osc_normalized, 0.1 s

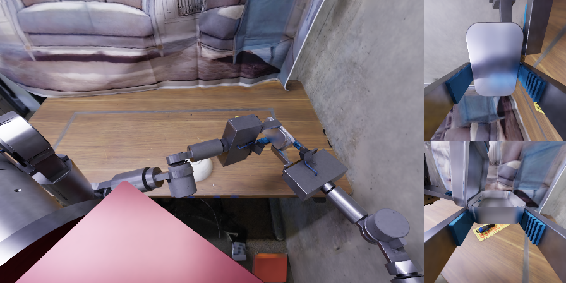R 491 75 233, 47 88 -7, 88 -47 7, 60. L 477 122 276, 86 -47 -21, -18 11 -98, 62. Base. Head 34 52. Camera 45 43 735, 52 35 -78, 56 -83 0

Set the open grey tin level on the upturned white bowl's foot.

[0.001, -0.002, -0.007, 0.017, 0.026, 0.002, -0.33, -0.006, 0.001, -0.004, -0.027, -0.059, 0.005, -0.49, 0.000, 0.000, 0.000, 0.000, 0.000]
